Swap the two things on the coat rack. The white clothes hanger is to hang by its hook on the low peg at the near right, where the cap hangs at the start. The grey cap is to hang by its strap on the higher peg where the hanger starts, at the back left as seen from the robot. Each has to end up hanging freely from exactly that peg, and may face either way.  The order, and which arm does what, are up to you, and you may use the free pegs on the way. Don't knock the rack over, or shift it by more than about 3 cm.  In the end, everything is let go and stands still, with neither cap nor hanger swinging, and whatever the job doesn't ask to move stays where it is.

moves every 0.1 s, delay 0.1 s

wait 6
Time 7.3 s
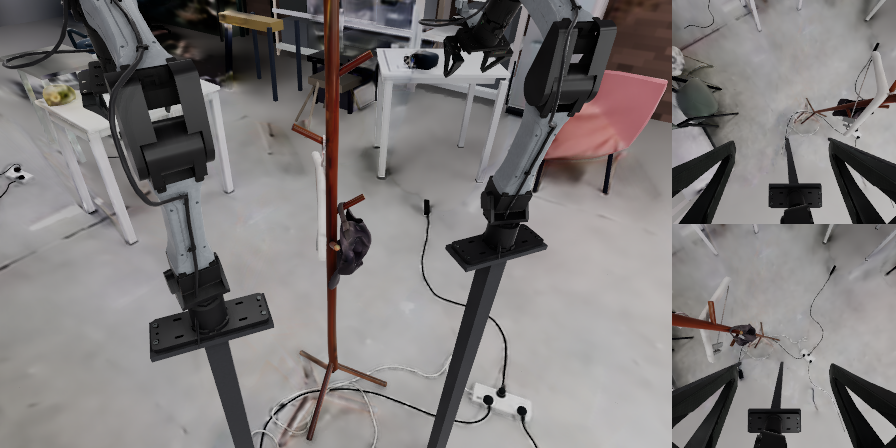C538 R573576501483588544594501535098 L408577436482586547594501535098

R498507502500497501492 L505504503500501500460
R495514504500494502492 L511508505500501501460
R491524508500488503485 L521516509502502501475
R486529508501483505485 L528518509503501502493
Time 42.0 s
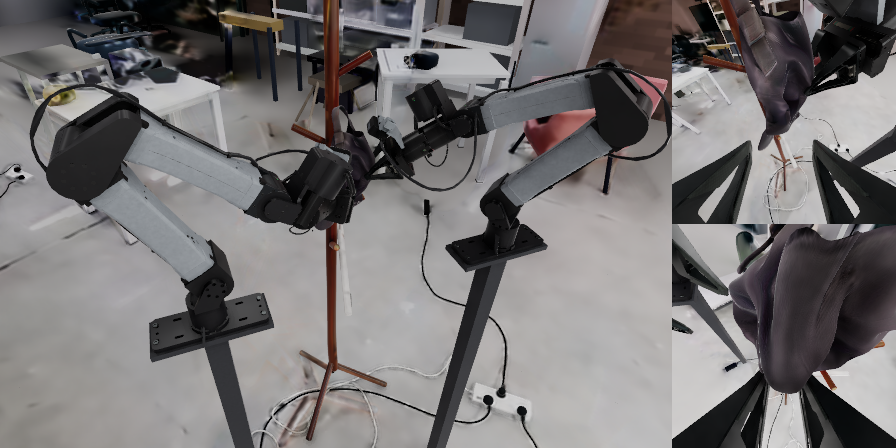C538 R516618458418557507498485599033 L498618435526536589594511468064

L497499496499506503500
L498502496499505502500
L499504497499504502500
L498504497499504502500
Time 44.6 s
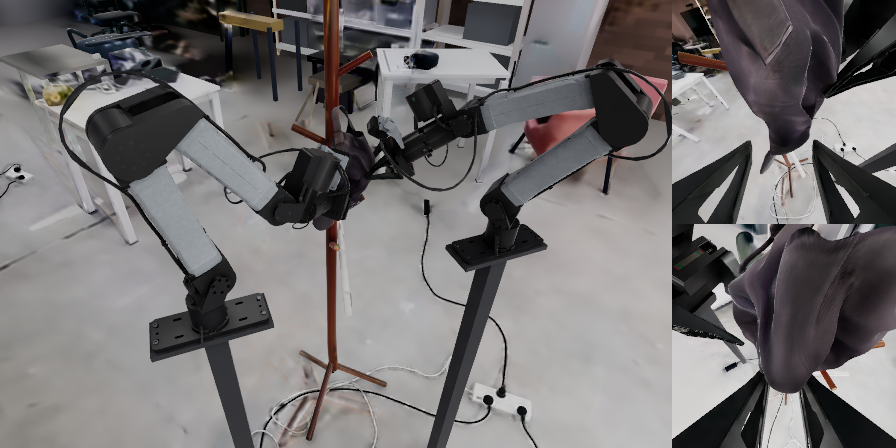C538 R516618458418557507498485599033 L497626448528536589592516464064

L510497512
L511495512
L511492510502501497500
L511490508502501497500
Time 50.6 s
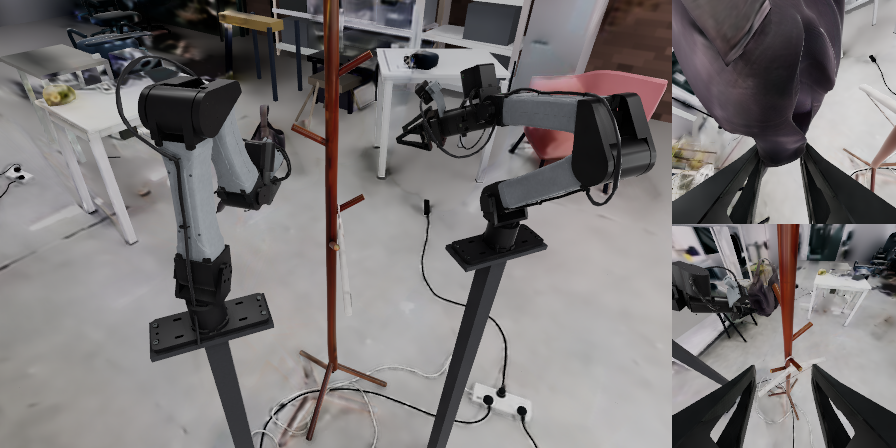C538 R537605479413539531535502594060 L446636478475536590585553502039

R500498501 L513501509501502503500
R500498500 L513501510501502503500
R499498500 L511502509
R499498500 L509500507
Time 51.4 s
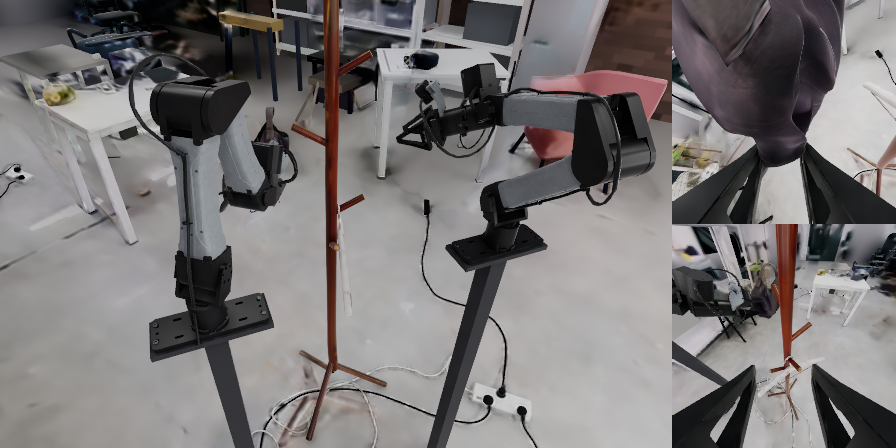C538 R537604479413539532535502594060 L448637480473535590583556503039

L507499504
L505500502
L503500502
L502500501
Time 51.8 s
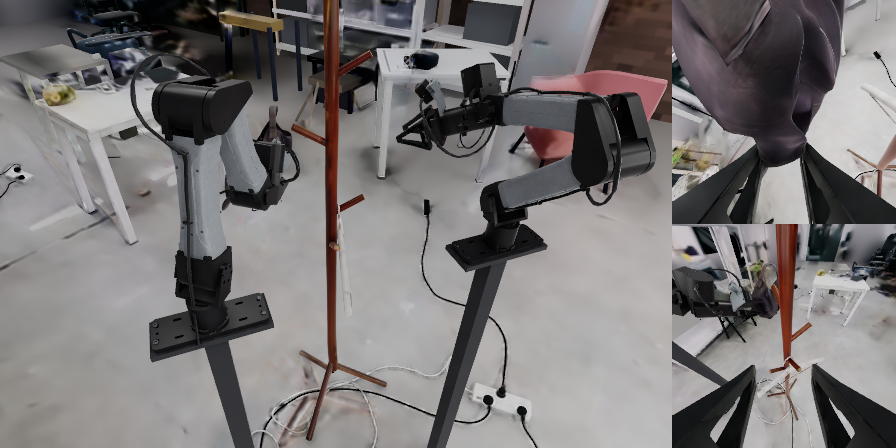C538 R537604479413539532535501594060 L449637481474534590583556502039

L502500501
hold
hold
hold
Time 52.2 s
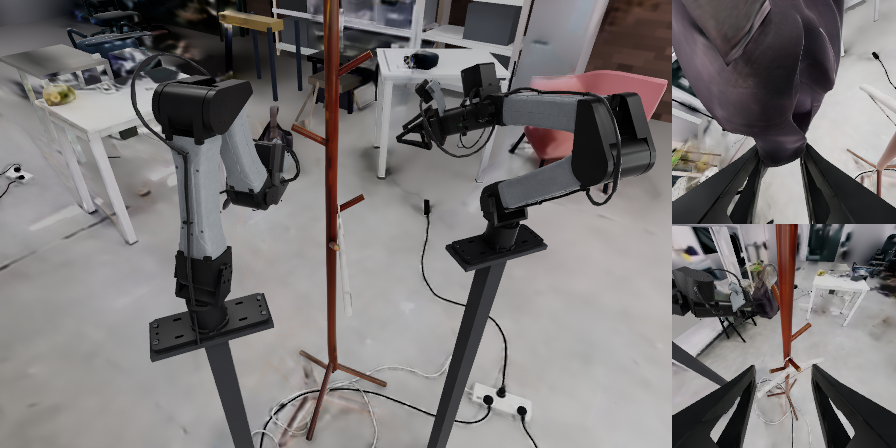C538 R537604479413539532535501594060 L450637481475535590583556502039

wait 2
L502501500
L504502501501500502500
L509505501502501503500
L511508501502501505500
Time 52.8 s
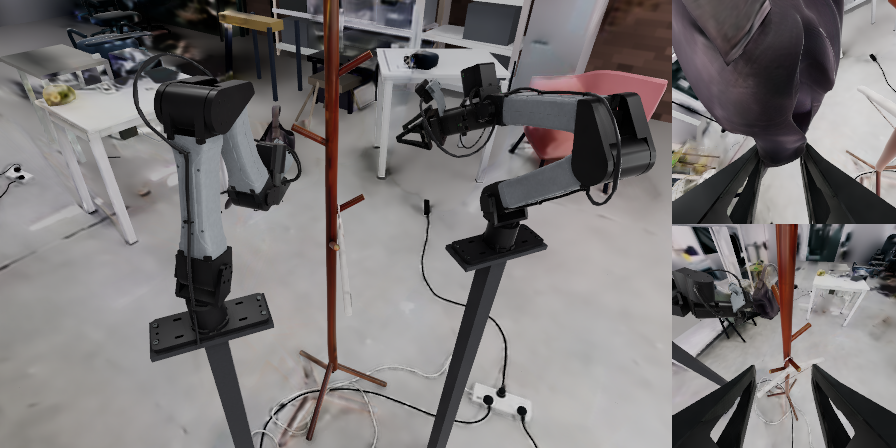C538 R537604479413539532535501594060 L452637482477533592583556501039

L514512500501500505500
L517515500501499504500
L520515500500498502500
L518515500500496500500
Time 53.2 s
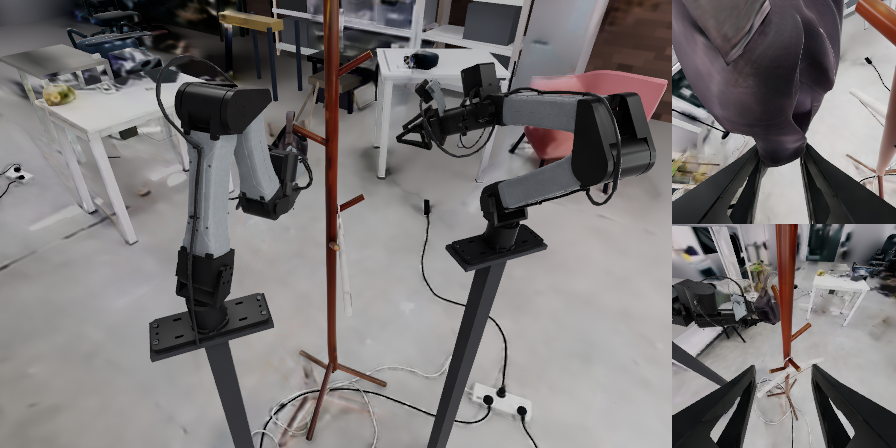C538 R537604479413539532535501594060 L460642483479531593581559498039

L510509499501496499500
L506508499501495496500
L504508499501495494500
L506507499501495494500
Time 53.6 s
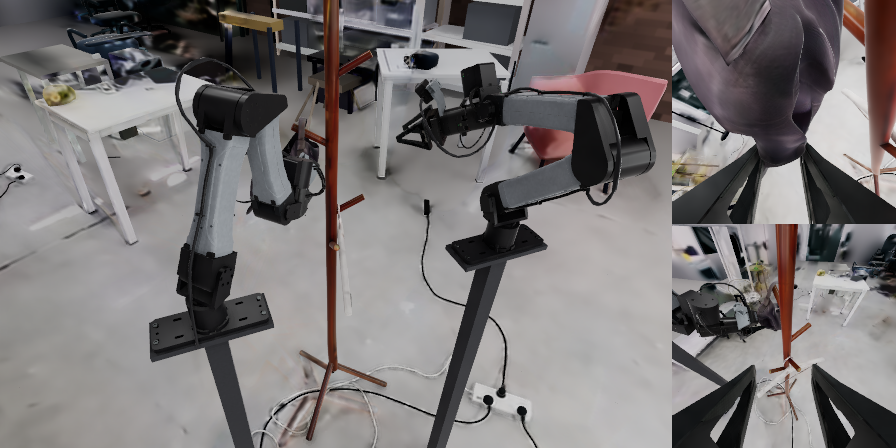C538 R537604479413539532535501594060 L465645483480531593582558499039

L503507498500496495500
L502506498500496495500
L502506499500497495500
L503506499500497495500
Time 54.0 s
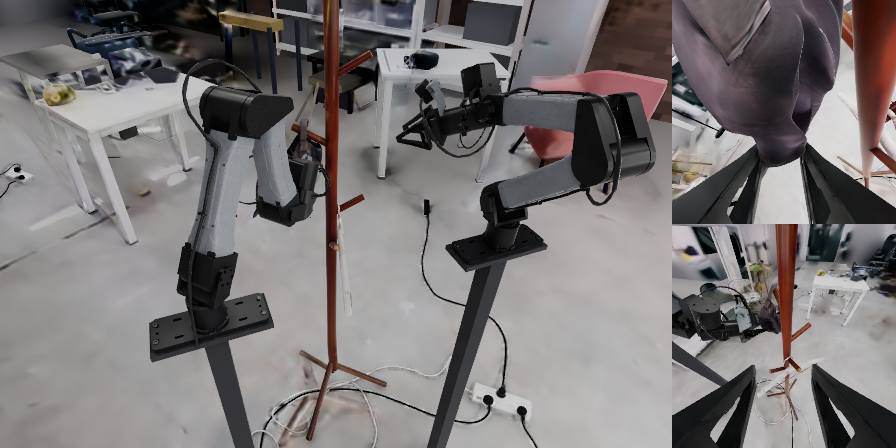C538 R537604479413539532535501594060 L468647483480531593584554500039

L504506499500497496500
L504506498500497496500
L502506498500497496500
L500504498500497497500
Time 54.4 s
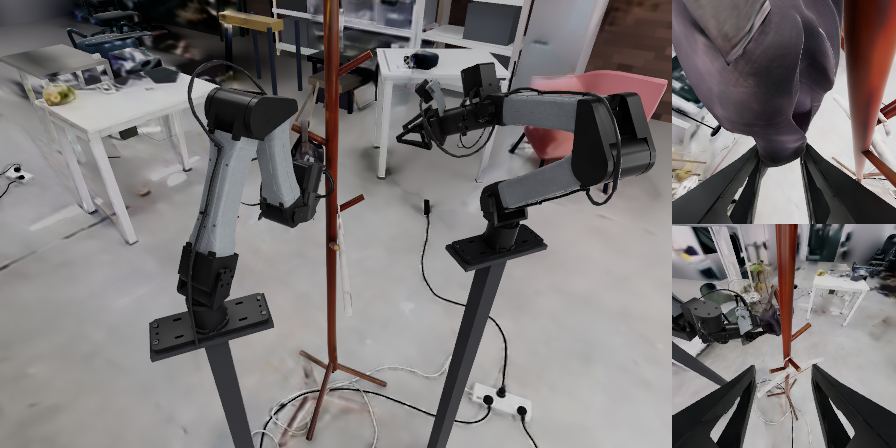C538 R537604479413539532535501594060 L470648483481532593586551501039

L498503498500497498500
L497502498
L496502498
L496502498
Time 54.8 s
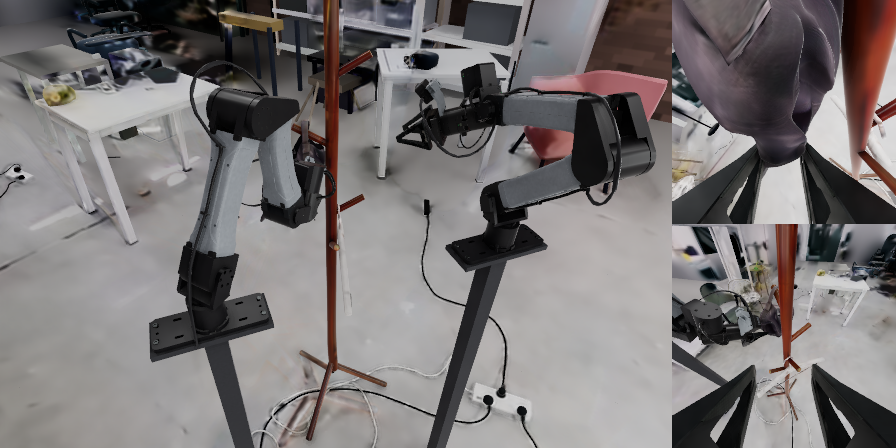C538 R537604479413539532535501594060 L471648484481532593587549501039

L496502498
L496502498
L497502498
L498501499
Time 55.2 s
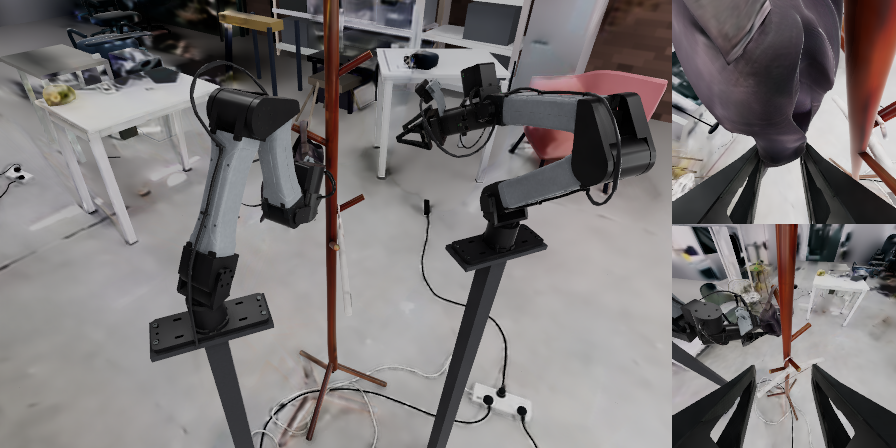C538 R537604479413539532535501594060 L470649483479532593587549503039

hold
hold
hold
hold
L500500500500501501529
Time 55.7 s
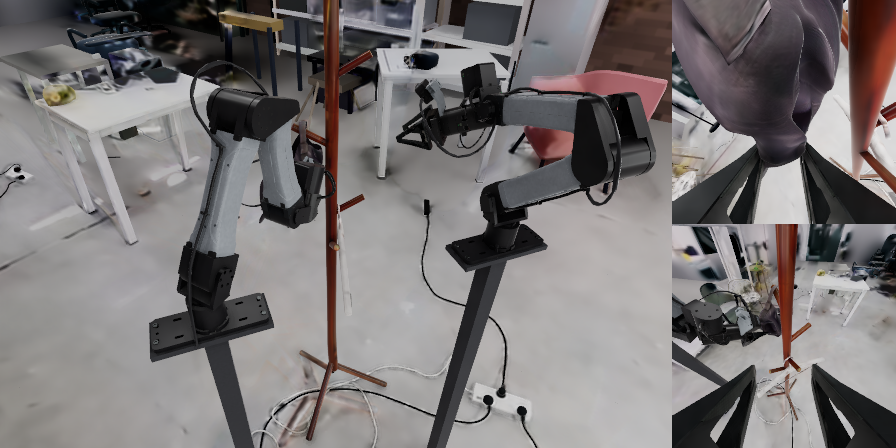C538 R537604479413539532535501594060 L470649483479532592587549503039

L500500500500501501529
L500500500500501501516
hold
hold
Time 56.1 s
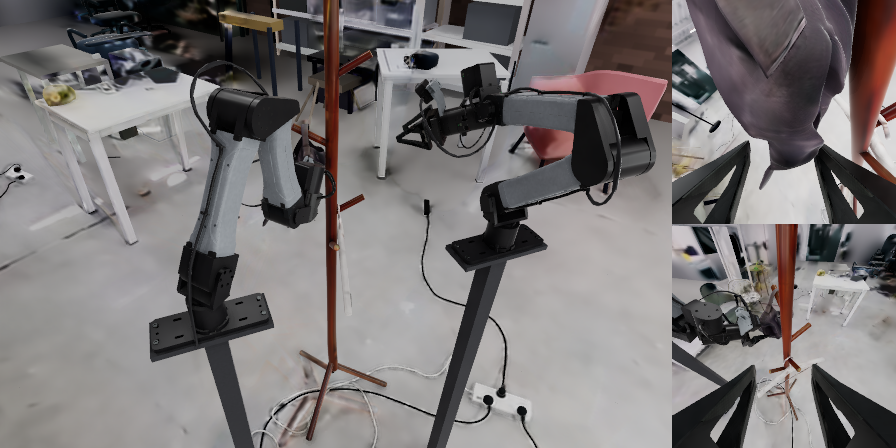C538 R537604479413539532535501594060 L470649483479532593587549503067

hold
L501499493
L502498487
L503492476
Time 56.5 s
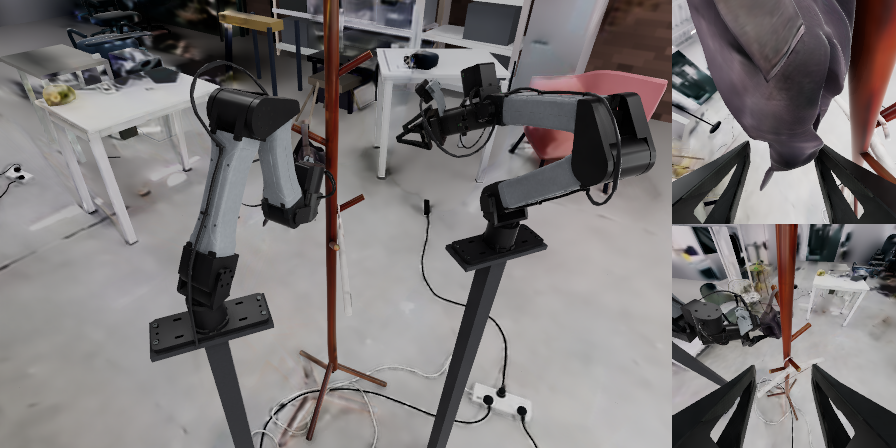C538 R537604479413539532535501594060 L471649483480532593587549502067

L501487469
L499482474
L496481479502497497500
L493485480501497498500
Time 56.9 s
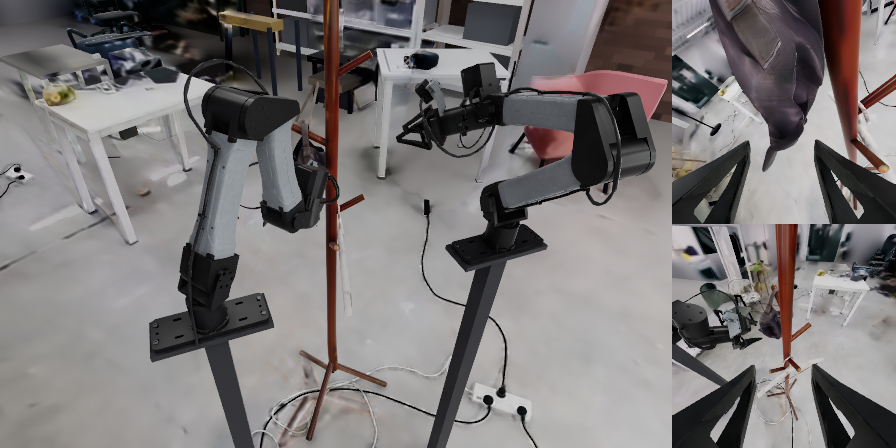C538 R537604479413539532535501594060 L472646475481533593586551500067

L493485480501497497500
L495487483502498497500
L495489485502498498500
L495491486
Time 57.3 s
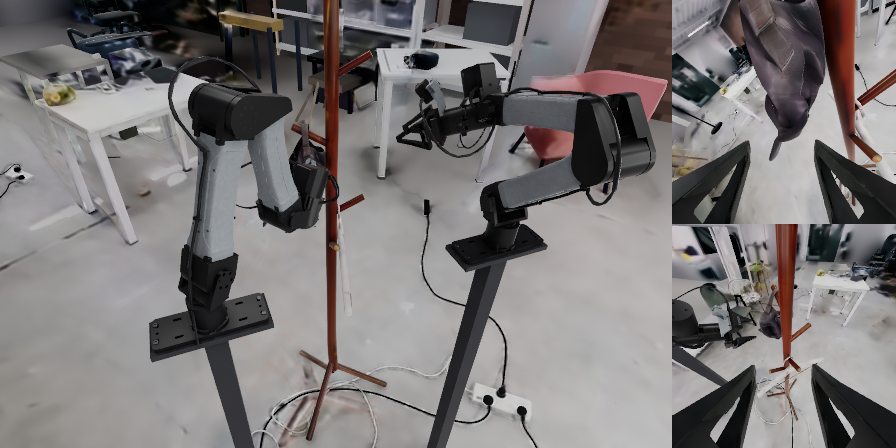C538 R537604479413539532535501594060 L471643470480532593586551500067

L494491487501498498500
L494491487501498498500
L494491487501498498500
L495493489
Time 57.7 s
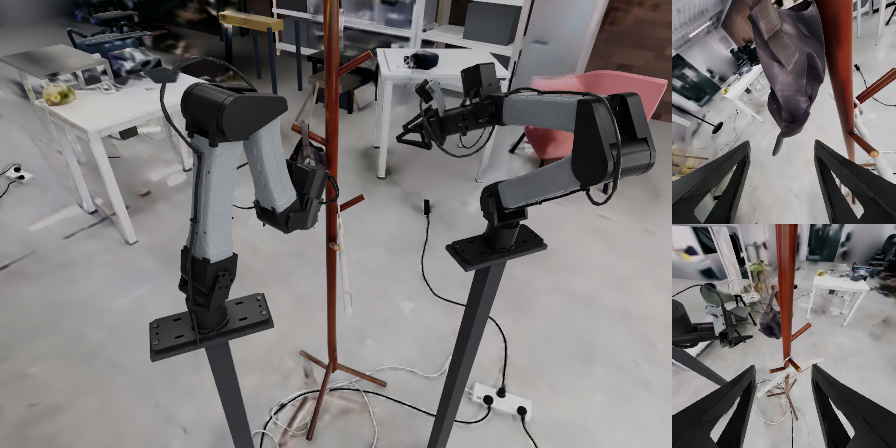C538 R537604479413539532535501594060 L471642468480532593586551501067

L495494492
L495496494
L496497494
L496497494
